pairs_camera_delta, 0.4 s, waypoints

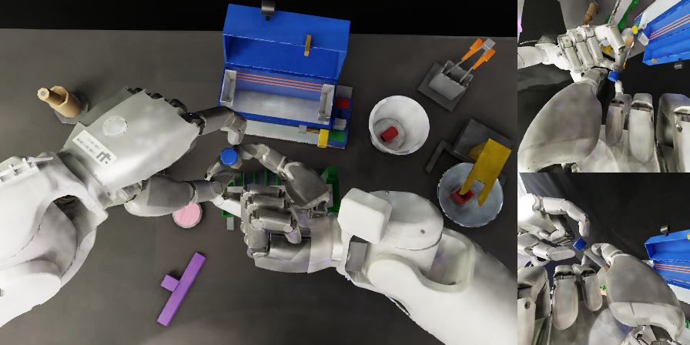R -33 -19 547, -59 -76 -28, 79 -62 3, 11, tips -48 -78 195, -46 -94 195, -29 -70 100, -9 -76 95, 9 -85 85. L -32 -17 515, 59 9 80, 22 -98 -5, 27, tips -46 78 194, -43 113 193, -23 78 97, -4 79 91, 17 85 83. Camera 866, -1 -16 -99

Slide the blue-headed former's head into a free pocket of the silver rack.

R: rotation rx=+0.0 ry=+0.0 rz=-0.1 grip=-11 thumb thumb_x=+0 thumb_y=+0 thumb_z=+0 | L: position x=+0 y=-1 z=-28 grip=+3 thumb thumb_x=+0 thumb_y=+1 thumb_z=+0 index index_x=+0 index_y=-1 index_z=+0 middle middle_x=+0 middle_y=+0 middle_z=+0 ring ring_x=+0 ring_y=+0 ring_z=+0
